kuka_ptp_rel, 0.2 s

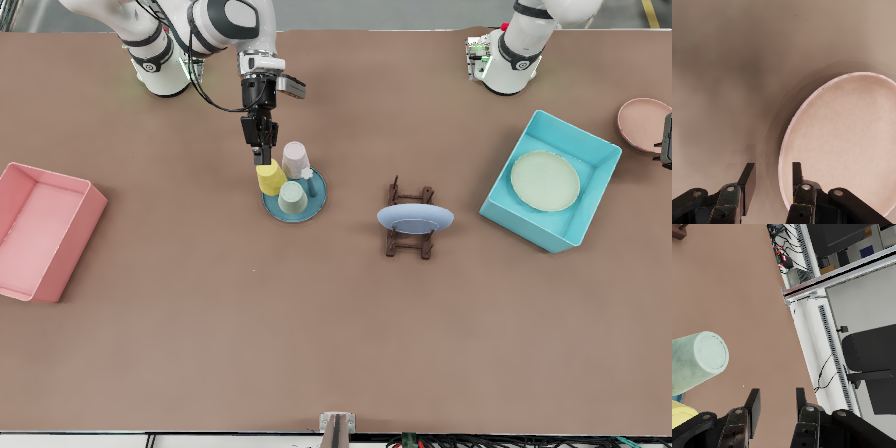R joints 20 -5 34 -145 -100 134 64, 422 -161 238, 89 2 -45, 44 -26 86, 32. L joints -78 -36 121 -128 54 119 104, 291 902 47, -34 5 -94, -93 11 34, 31. Camera 866 22 1032, -34 -2 -94, -1 100 -2

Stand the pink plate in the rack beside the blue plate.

R: PTP_REL {A1 -0.09, A2 -0.84, A3 -0.26, A4 -0.78, A5 -0.46, A6 0.34, A7 0.54}
R: GRIP(31.6)
L: PTP_REL {A1 -0.10, A2 0.00, A3 0.08, A4 0.04, A5 -0.01, A6 0.02, A7 -0.02}
L: GRIP(31.1)
